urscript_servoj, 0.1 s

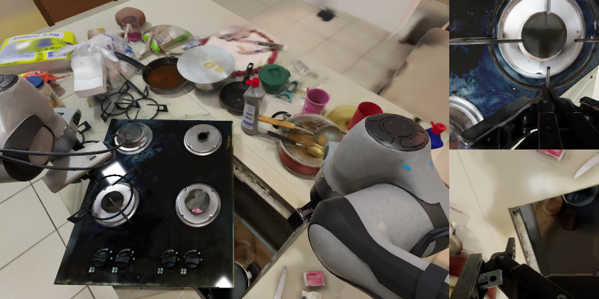R joints 21 -25 0 -159 0 134 -9, 338 -203 185, 0 0 -100, -50 87 0, 88. L joints 6 -7 1 -147 0 141 -40, 439 379 150, 1 0 -100, -72 69 -1, 3. Camera 150 0 764, 54 2 -84, 4 -100 0
servoj([0.3608, -0.4400, -0.0028, -2.7759, -0.0019, 2.3435, -0.1642]) # right
rq_move(0) # right
servoj([0.1042, -0.1182, 0.0089, -2.5719, 0.0043, 2.4678, -0.6983]) # left
rq_move(245) # left

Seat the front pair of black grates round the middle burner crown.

servoj([0.1047, -0.1020, 0.0083, -2.5651, 0.0124, 2.4738, -0.7014]) # left
rq_move(255) # left
